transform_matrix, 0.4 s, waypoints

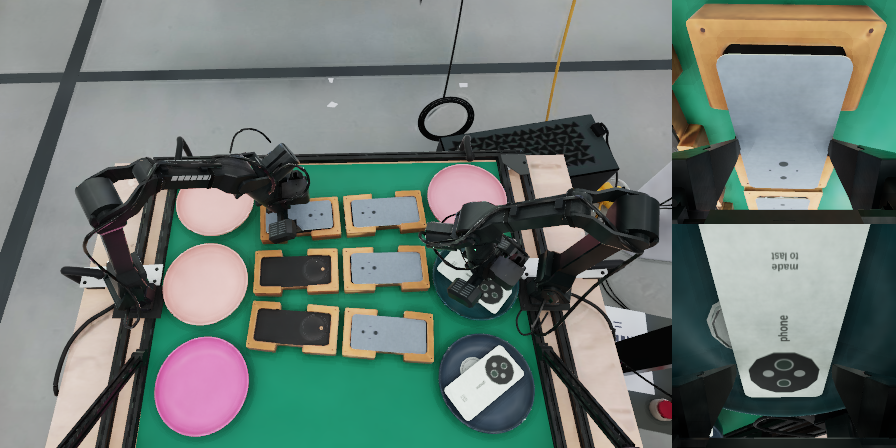R 13 -334 30, -28 -31 -91, 74 -68 0, 79. L 196 104 43, 2 -42 -91, 100 7 -2, 73. Camera -274 -6 989, 42 1 -91, -1 -100 -2
right matrix: 0.615 0.736 -0.284 0.013 0.667 -0.677 -0.311 -0.334 -0.421 0.002 -0.907 0.030; gripper: 0.079
left matrix: -0.075 0.997 0.015 0.196 0.904 0.075 -0.421 0.104 -0.421 -0.018 -0.907 0.043; gripper: 0.073

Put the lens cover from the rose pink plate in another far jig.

right matrix: 0.615 0.735 -0.284 0.013 0.666 -0.678 -0.311 -0.334 -0.422 0.002 -0.907 0.022; gripper: 0.080
left matrix: -0.073 0.997 0.013 0.196 0.901 0.072 -0.427 0.104 -0.427 -0.020 -0.904 0.039; gripper: 0.033
